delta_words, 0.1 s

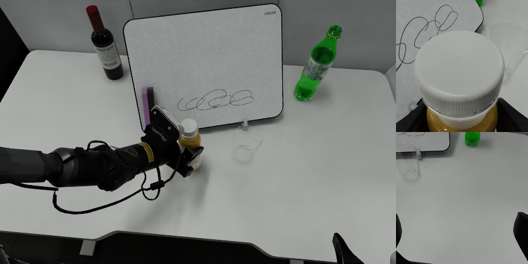R 268 446 75, -1 53 85, 100 -6 5, 101. L -19 565 313, 64 55 54, 64 0 -77, 53. Camera 685, 0 86 52, 100 0 0

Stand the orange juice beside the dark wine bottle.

L right 3 up 16 away 3 tipright 1 close 11
